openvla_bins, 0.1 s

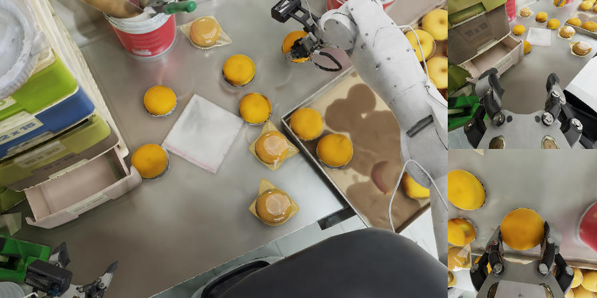R 191 -264 1053, -30 -3 95, 71 -68 20, 79. L -259 208 797, 27 -73 63, 95 29 -8, 91. Camera 1001, 0 -28 -96

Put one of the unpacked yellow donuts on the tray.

129 129 129 128 128 128 159 128 128 128 128 128 128 193
